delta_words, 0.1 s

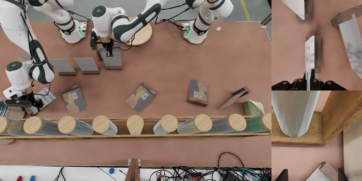R -688 957 218, -22 86 -46, -97 -25 -1, 86. L -172 864 589, 0 100 0, -2 0 100, 7. Camera 1046, 0 94 35, 100 0 0

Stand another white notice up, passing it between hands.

R right 1 up 2 away 3 tipaway 0 open 1 L right 2 down 1 away 1 tipaway 0 close 7
